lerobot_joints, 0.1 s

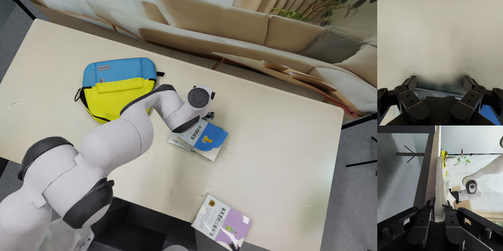R joints -87 49 -8 -129 40 86 42, 129 -420 6, 67 74 -2, 1 1 100, 12. L joints -30 47 0 -92 9 146 -79, 626 -134 9, 15 1 -99, -5 -100 -1, 85. Camera 324 -178 1003, 23 7 -97, 28 -96 0
{"right_j1.pos": -86.8, "right_j2.pos": 49.3, "right_j3.pos": -7.6, "right_j4.pos": -128.9, "right_j5.pos": 40.4, "right_j6.pos": 85.5, "right_j7.pos": 41.6, "right_grip.pos": 14, "left_j1.pos": -29.8, "left_j2.pos": 47.3, "left_j3.pos": -0.4, "left_j4.pos": -91.9, "left_j5.pos": 8.8, "left_j6.pos": 146.0, "left_j7.pos": -79.1, "left_grip.pos": 100}

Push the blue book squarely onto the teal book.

{"right_j1.pos": -87.1, "right_j2.pos": 49.5, "right_j3.pos": -7.8, "right_j4.pos": -128.8, "right_j5.pos": 40.2, "right_j6.pos": 84.6, "right_j7.pos": 42.1, "right_grip.pos": 0, "left_j1.pos": -29.0, "left_j2.pos": 44.8, "left_j3.pos": -1.3, "left_j4.pos": -95.0, "left_j5.pos": 7.3, "left_j6.pos": 145.3, "left_j7.pos": -78.7, "left_grip.pos": 100}
